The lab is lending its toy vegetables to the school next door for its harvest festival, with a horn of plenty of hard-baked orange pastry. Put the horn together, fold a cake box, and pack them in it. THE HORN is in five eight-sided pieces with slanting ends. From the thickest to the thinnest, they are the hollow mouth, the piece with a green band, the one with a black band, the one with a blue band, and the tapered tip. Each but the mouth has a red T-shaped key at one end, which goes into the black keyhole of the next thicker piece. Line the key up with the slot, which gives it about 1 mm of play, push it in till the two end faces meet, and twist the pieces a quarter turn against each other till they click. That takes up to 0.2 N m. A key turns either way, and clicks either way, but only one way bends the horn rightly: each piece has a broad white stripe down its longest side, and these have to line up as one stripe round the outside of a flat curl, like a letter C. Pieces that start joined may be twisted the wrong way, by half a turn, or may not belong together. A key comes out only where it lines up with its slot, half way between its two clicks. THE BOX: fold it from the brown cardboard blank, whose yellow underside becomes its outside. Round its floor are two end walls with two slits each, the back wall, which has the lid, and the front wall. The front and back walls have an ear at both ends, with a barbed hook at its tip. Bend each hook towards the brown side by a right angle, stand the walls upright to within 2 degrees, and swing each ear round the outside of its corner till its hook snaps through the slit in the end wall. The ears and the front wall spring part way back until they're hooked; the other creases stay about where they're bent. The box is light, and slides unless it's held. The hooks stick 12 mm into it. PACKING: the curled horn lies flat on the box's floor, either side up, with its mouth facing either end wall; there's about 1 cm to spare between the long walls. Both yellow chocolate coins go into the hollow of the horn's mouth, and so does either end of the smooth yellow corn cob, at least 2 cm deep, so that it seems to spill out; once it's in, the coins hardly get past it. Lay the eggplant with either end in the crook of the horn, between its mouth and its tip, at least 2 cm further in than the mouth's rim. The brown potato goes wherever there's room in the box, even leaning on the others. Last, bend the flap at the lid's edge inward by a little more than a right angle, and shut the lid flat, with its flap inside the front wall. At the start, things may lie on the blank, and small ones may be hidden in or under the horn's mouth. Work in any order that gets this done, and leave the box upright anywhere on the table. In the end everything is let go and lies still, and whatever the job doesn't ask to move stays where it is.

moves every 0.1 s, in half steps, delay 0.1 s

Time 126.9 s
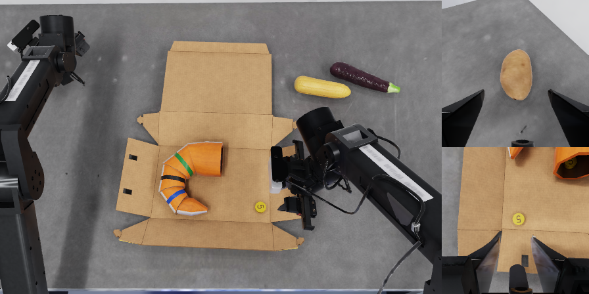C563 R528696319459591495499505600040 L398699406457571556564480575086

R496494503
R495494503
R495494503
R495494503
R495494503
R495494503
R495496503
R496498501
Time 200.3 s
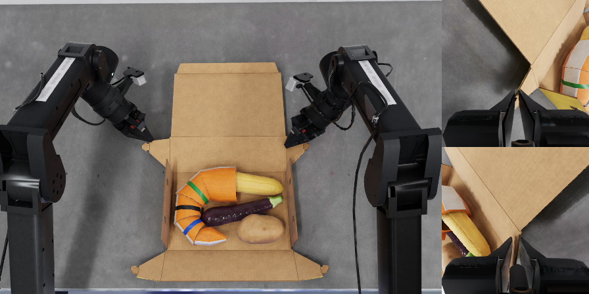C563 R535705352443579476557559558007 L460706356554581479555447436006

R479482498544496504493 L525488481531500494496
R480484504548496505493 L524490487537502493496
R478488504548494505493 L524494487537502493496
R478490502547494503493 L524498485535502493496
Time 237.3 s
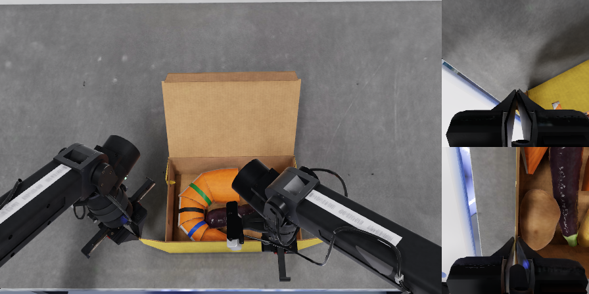C563 R524697298500600495499505600002 L459702300522596481562501579003

R497502496
R497502496 L502500502500514500499
R497502496 L503500505500530500499
R497502495 L504500507502542500499
R497502496 L505500505502544500499
R497502496 L505500503500546500499
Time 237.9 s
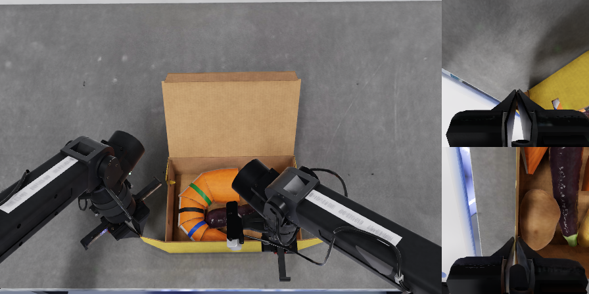C563 R524697298500600495499505600002 L459702301519596477577500564003

R499502496 L503500505500546500499
R497502496 L503500505500544500499
R497502496 L505500503500544500499
R497502496 L505500503500546500499
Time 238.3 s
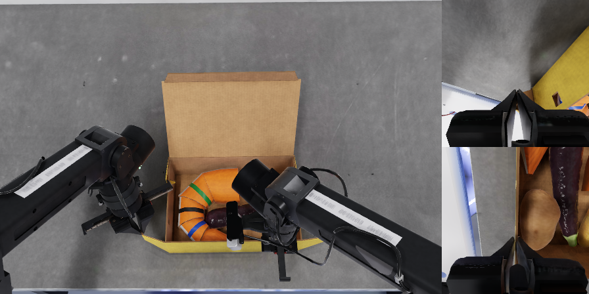C563 R524697298500600495499505600002 L460702303512595473591500541003

R497500496 L503500504502546500499
R497502496 L503500504500544500499
R497502495 L505502505500544500499
R497502496 L505502505502546500499
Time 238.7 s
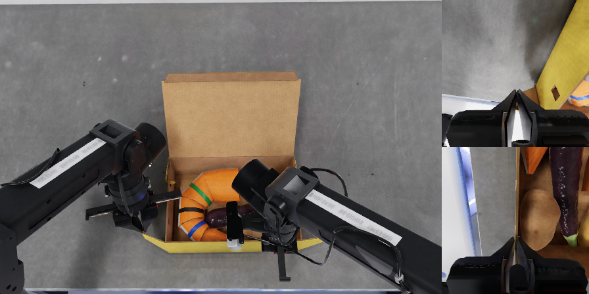C563 R524697298500600495499505600002 L460702303506595471598499519003

R499502496 L505500505502546500499
R499502496 L505500507502546500499
R497502496 L505500507502546500499
R497502496 L504500507502546500499
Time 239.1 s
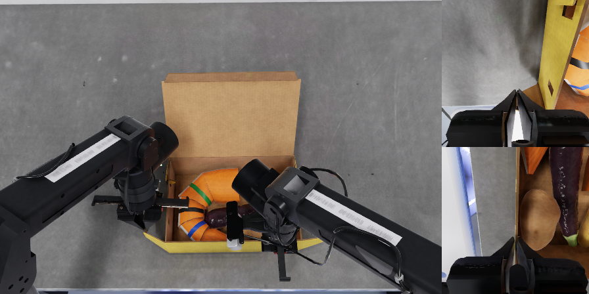C563 R524697298500600495499505600002 L461702305498595470599499488003

R497502496 L505500507502546500499
R499502496 L505502507502546500499
R499502496 L505502507502546500499
R497502496 L505500507502544500499
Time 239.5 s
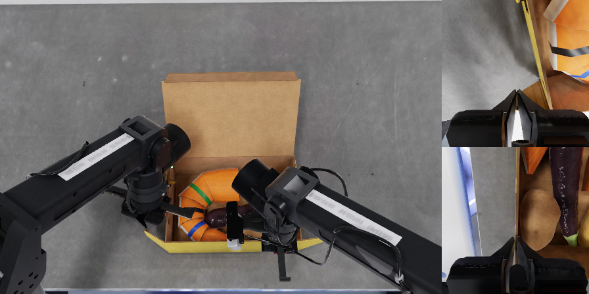C563 R524697298500600495499505600002 L462702305491595471594498465003

R497502496 L506500509502544500499
R497502496 L506500509502546500499
R499502496 L505500507502546498499
R499502496 L504500507502546498499
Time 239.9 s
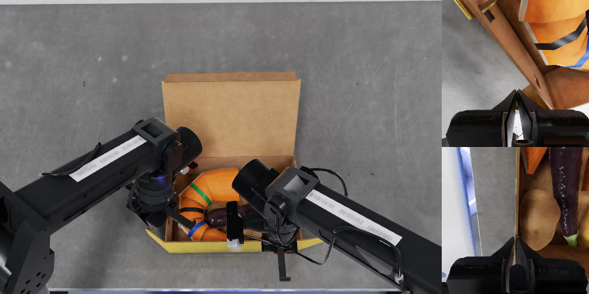C563 R524697298500600495499505600002 L463702306484595475581498442003

R497502496 L505500507502546500499
R497502496 L504500509502532500499
R499502496 L502500508502516500499
R499502496 L499500506
